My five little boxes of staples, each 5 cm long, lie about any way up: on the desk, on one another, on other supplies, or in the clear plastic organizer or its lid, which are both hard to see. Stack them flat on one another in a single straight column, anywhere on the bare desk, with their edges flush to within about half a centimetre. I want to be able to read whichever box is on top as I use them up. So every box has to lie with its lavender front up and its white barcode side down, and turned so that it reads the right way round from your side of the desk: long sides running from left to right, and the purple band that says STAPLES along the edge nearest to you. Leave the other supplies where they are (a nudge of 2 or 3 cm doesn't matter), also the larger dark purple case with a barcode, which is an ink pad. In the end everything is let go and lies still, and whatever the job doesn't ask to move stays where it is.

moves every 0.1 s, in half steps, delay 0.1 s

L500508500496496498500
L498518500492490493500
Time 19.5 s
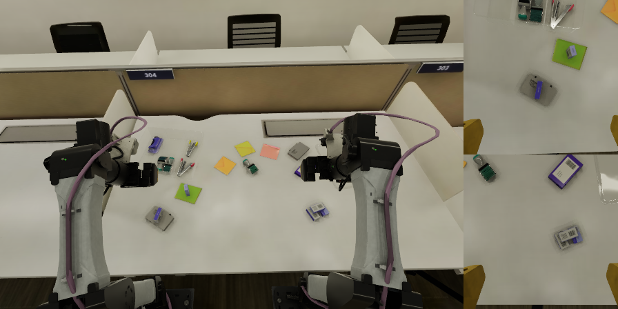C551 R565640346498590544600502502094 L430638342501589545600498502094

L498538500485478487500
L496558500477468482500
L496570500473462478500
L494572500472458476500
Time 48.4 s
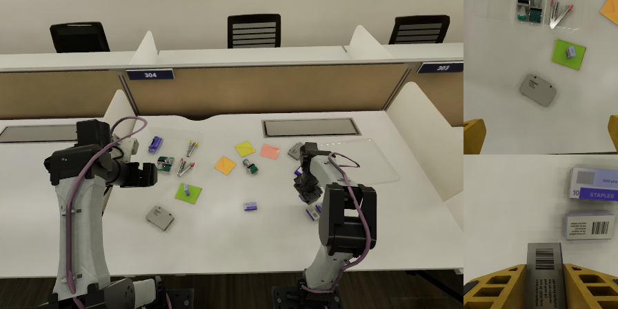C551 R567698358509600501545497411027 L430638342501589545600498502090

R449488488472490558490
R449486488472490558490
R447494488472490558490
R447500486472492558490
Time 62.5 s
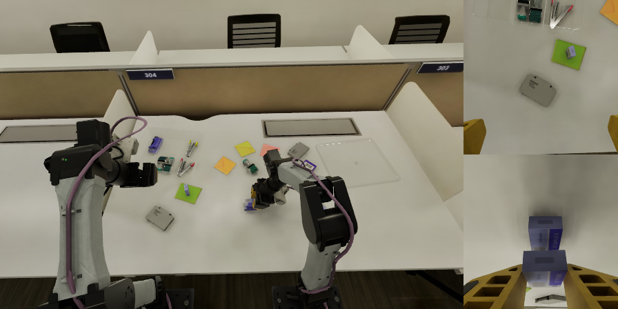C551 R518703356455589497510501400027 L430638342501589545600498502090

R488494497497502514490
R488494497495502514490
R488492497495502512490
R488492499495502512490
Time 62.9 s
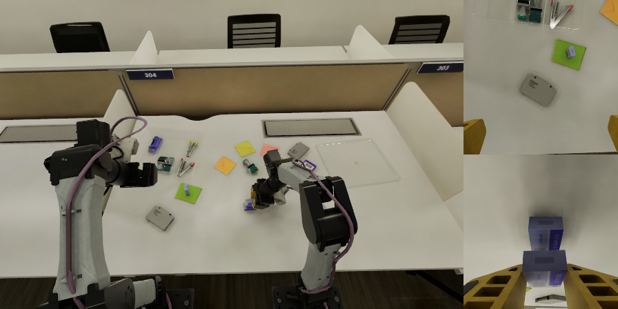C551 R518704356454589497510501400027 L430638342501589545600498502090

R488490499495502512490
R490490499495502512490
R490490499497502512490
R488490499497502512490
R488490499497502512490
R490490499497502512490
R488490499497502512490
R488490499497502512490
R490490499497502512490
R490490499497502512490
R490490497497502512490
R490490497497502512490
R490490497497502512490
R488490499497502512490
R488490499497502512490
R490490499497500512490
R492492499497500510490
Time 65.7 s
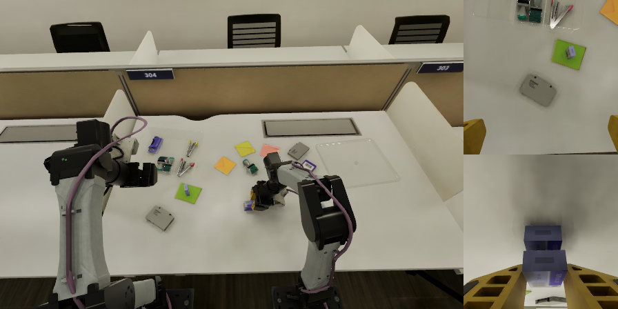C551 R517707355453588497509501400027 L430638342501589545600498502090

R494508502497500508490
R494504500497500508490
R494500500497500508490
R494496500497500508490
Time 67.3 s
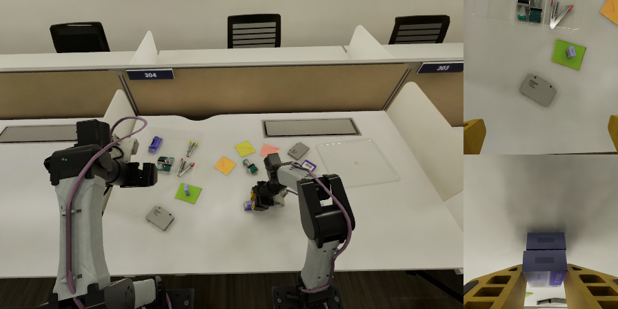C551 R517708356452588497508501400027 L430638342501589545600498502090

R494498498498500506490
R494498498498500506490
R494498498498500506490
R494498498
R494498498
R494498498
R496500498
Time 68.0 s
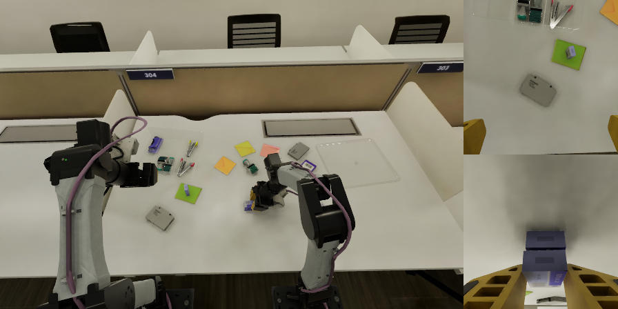C551 R517708356451587496508501400027 L430638342501589545600498502090

hold
hold
hold
hold
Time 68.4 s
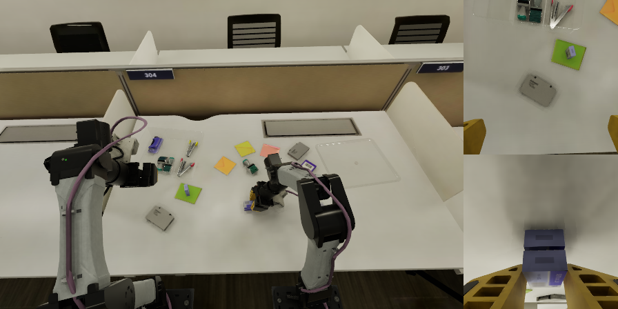C551 R517708356450586496508500400027 L430638342501589545600498502090

R500502500
R500504500
R500504500500500500532
R500502500500500500532
R500500500500500500527
hold
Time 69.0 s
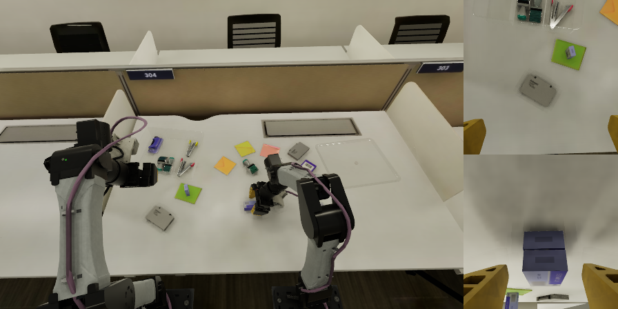C551 R516708355449586496508500400057 L430638342501589545600498502090

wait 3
R502482500
R502462500
R520444499502498496500
R536428502505496492500
R562434504509492487500
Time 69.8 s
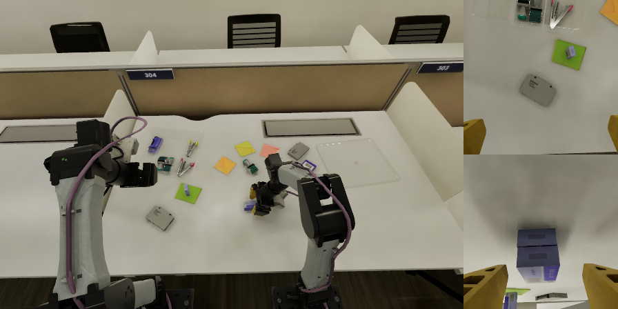C551 R518707355450586493508497400058 L430638342501589545600498502090

R582450500511488481500
R595472492510484475500
R571480491507486478500
R571480493509484479511
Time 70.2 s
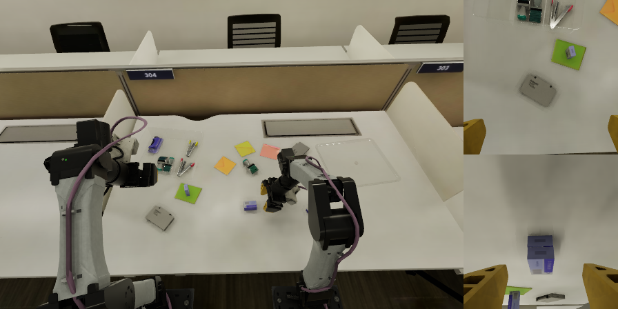C551 R529702355455589494509498400058 L430638342501589545600498502090

R576476497512482477511
R592474500512480475507
R574474503511484479500
R576474501512482477511
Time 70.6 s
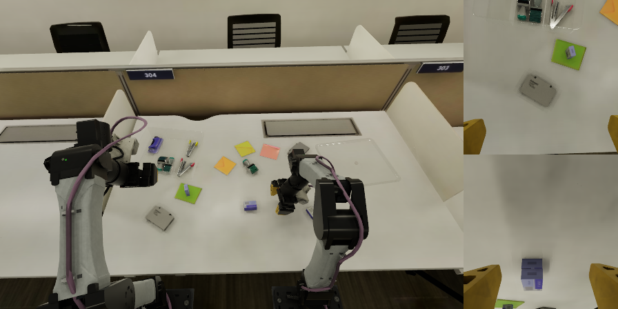C551 R540702354463593494513498401068 L430638342501589545600498502090

R578476497512482477511
R592476498512480473507
R576474501512484477500
R578474501512482477500
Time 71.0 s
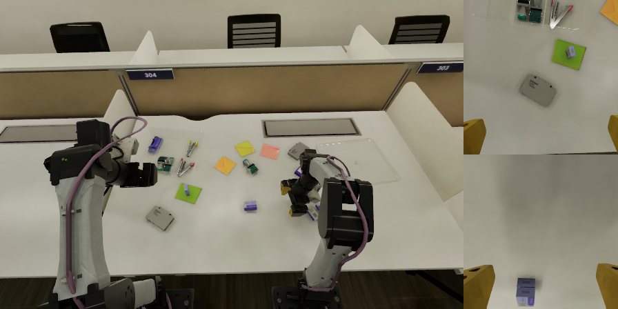C551 R552703353470595494518499402079 L430638342501589545600498502090

R582474502512482475500
R594472502512480473500
R578472503510484477500
R578472503510484475500
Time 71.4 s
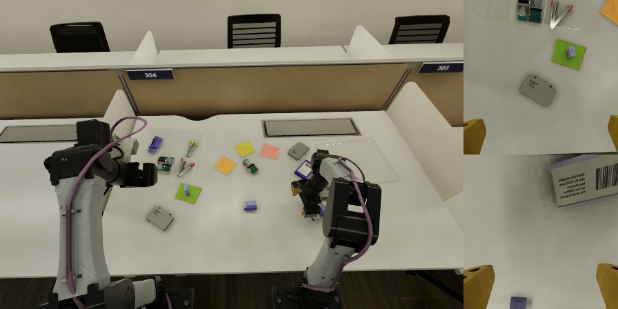C551 R563703353478597495523500403079 L430638342501589545600498502090

R582474502510482475500
R588476502510482473500
R580476505510484475500
R570482509510484477500
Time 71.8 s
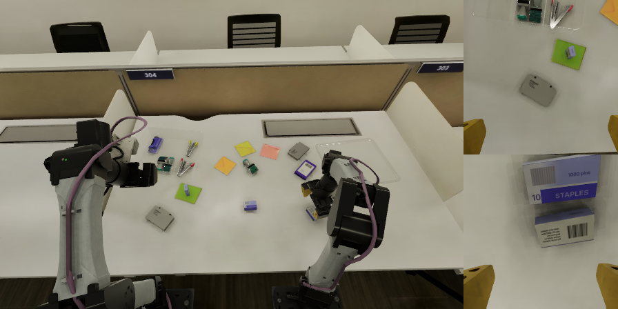C551 R574703351486599495527499404079 L430638342501589545600498502090

R557488512509484479500
R553492514509486481500
R547494511509488481500
R543498509507490482500
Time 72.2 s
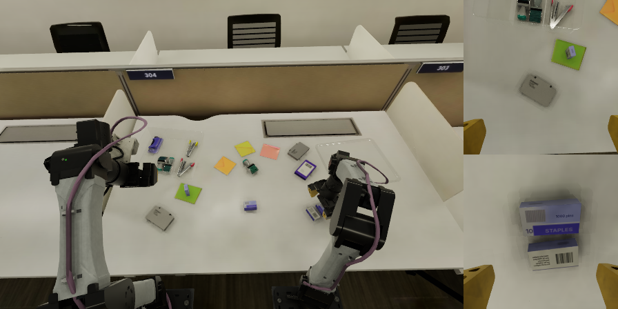C551 R581703352492600497532500405079 L430638342501589545600498502090

R536500506505492484500
R528498504503494488500
R520504501501494490500
R516508501501496490500
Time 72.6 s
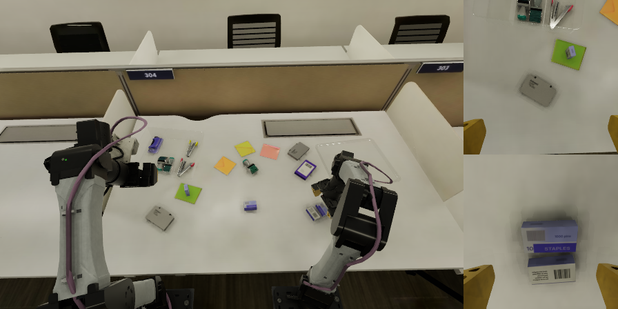C551 R585703353496600500534502406079 L430638342501589545600498502090

R514514499499496492500
R514514499499496492500
R514510501499496492500
R512504501501496492500
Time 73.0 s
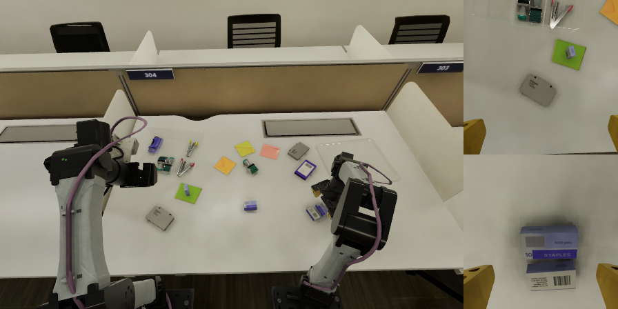C551 R585705353496600500534501406079 L430638342501589545600498502090

R512500501501498492500
R512500499499498492500
R512498499499498492500
R512498499499498492500
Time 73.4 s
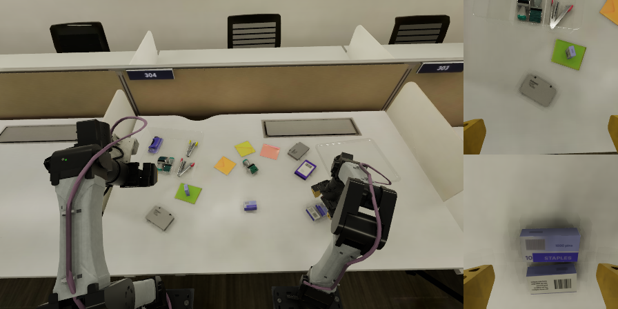C551 R585706353496600500534502406079 L430638342501589545600498502090

R512498499499498492500
R510498499499498492500
R510498499498498494500
R508498501500498494500
R508498501
R508498501
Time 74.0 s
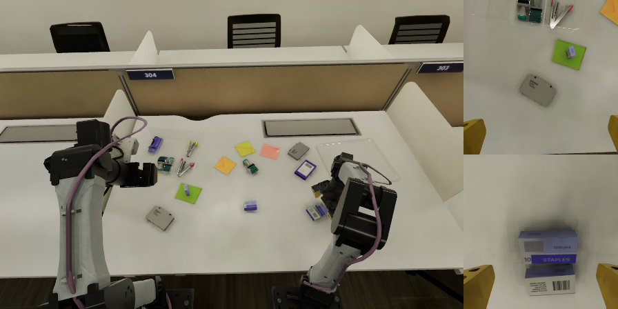C551 R586706353498600500535501406079 L430638342501589545600498502090

R506498498
R506498498
R506498498
R506496498
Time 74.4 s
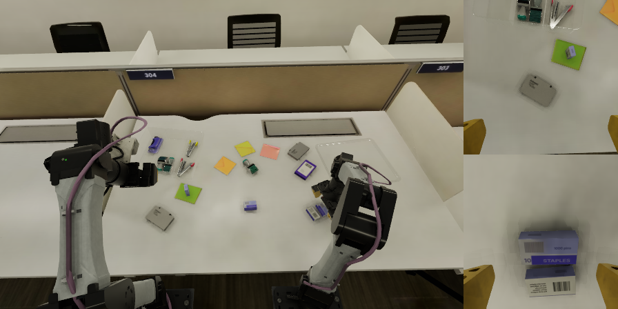C551 R586706353498600500535501406079 L430638342501589545600498502090

R506496498
R506496498
R508496499
R508496501
R506496500
R506496500
R504496500
R504496500
R504496500
R504504500
R506512498
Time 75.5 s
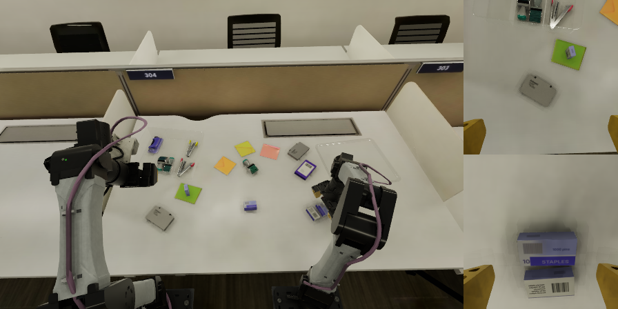C551 R586706352498600500535501406079 L430638342501589545600498502090

R504518498
R504522500
R506522502
R506522502
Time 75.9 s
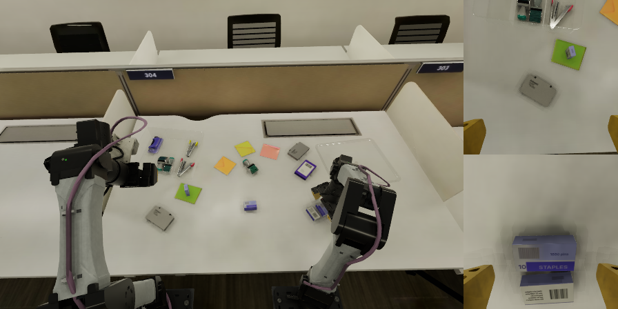C551 R586709352499600500535501406079 L430638342501589545600498502090

R504518502
R504516502
R504518502
R504518502
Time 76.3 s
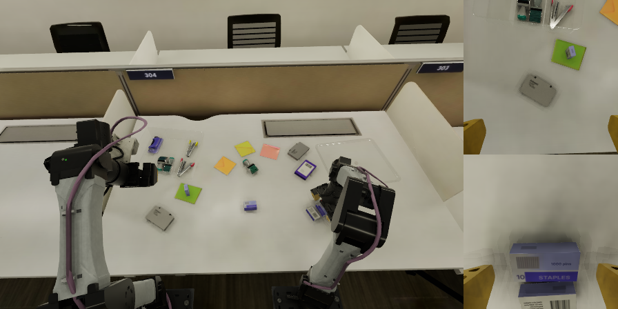C551 R586711352499600501535501406079 L430638342501589545600498502090

R504514500
R504508500
R504504500
R504504500
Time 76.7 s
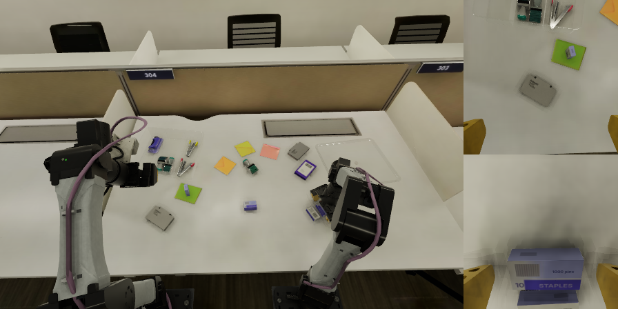C551 R586713352499600501535501406079 L430638342501589545600498502090

R504504500
R502504498
R502504498
R502504498
R502504498
R502504500
R502504500
R502504498
R502504498
R502504498
R502504498
R502504498
R502502498
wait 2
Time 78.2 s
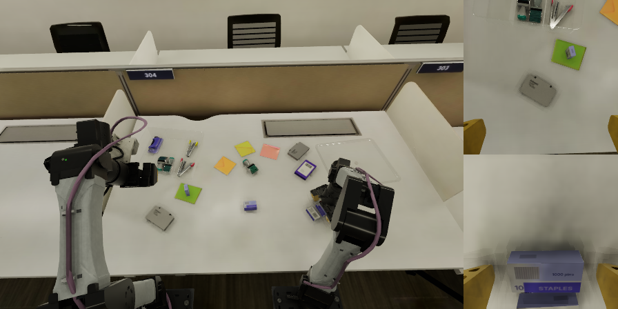C551 R586713352500600501535501406079 L430638342501589545600498502090

hold
R500500500498500500460
R500500500498500500460
R500500500498500500460
R500500500500500500460
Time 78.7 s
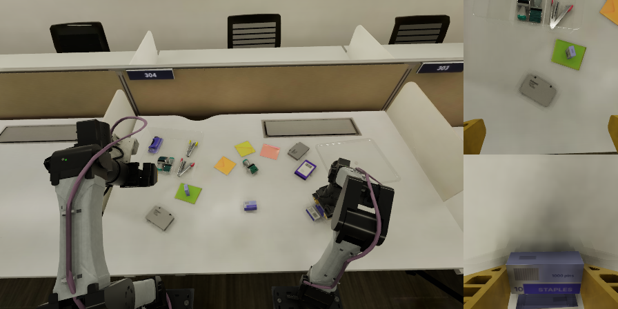C551 R587713352500600500535500406049 L430638342501589545600498502090

R500500500500500500460
R500500500500500500460
R500482500
R500464500
R480434501500490500490
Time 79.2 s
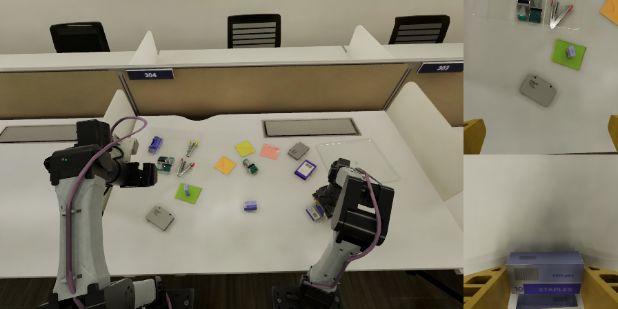C551 R586713352500600500535500406049 L430638342501589545600498502090

R462404505502480500490
R441398510504468498490
R421406511506458498490
R432432503504464500490
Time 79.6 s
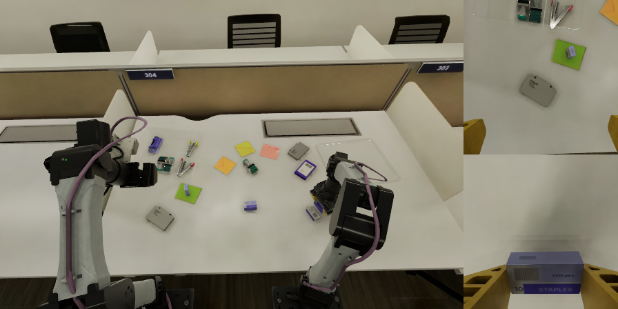C551 R581704353500600499544499410050 L430638342501589545600498502090

R430458497500464500490
R426470501502460500490
R442472504506468500490
R433472505508464501490
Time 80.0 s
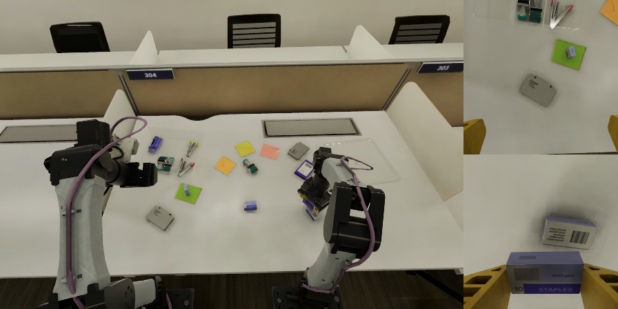C551 R570700352500600497562497421050 L430638342501589545600498502090

R428474503506462500490
R442478500506470502490
R430480501504464502490
R428480501504462502490
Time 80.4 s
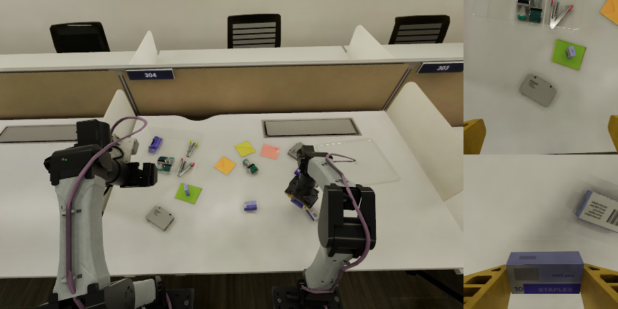C551 R559699353501600498575498434050 L430638342501589545600498502090

R442480500506470502490
R430480503506464502490
R425480505506462502490
R441480506506470502490
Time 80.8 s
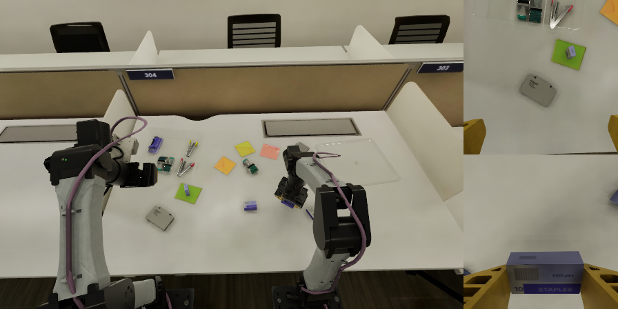C551 R550699353501600497586498448050 L430638342501589545600498502090

R431480509506464504490
R425482513506462504490
R439484512504470504490
R427488509502464502490
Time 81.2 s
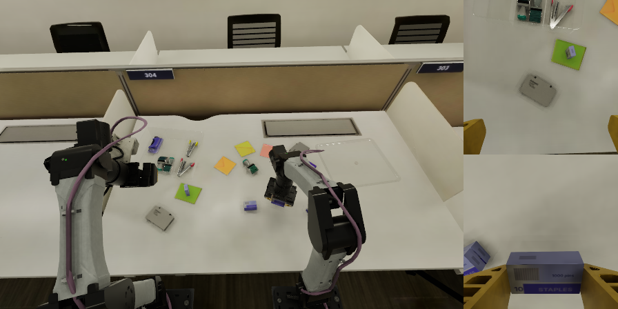C551 R540698353501600499594499465050 L430638342501589545600498502090

R423488507502460502490
R439486508502468504490
R435486506502468504490
R443486506502470504490
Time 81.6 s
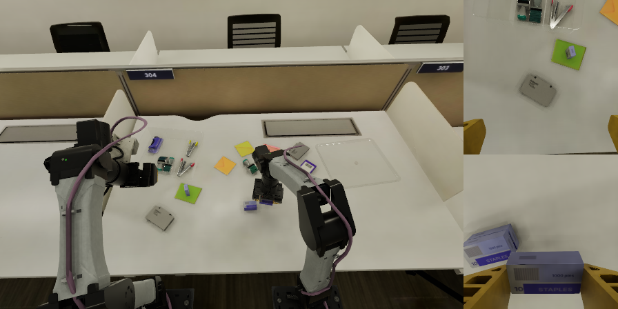C551 R529698354501600499599498483050 L430638342501589545600498502090

R441488506502470504490
R448488504502476504490
R458492503502480504490
R464496504502484504490
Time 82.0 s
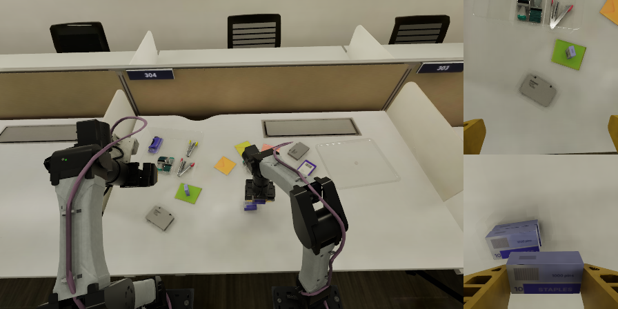C551 R522698355501600500600499497050 L430638342501589545600498502090

R466496504502484504490
R466496506502486504490
R465494508504488504490
R471492508504490504490
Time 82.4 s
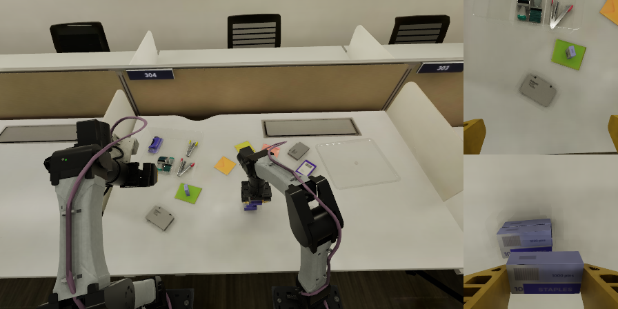C551 R519700354502600498600498503050 L430638342501589545600498502090

R475496508504492504490
R479502511504494504490
R481502511504496506490
R483498511506496506490
